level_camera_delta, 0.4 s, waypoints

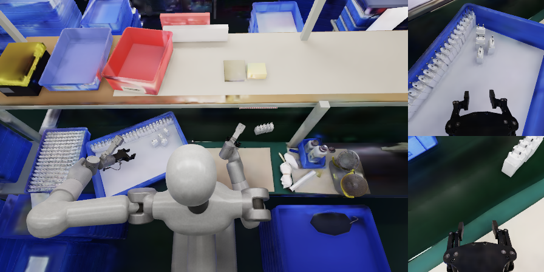R 161 1242 616, 26 75 61, 87 9 -48, 57. L -458 1159 500, 41 71 57, 81 0 -58, 42. Camera 1313, -2 89 46, 100 2 0

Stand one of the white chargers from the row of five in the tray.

R610508571501556513501 L500500500500500500501
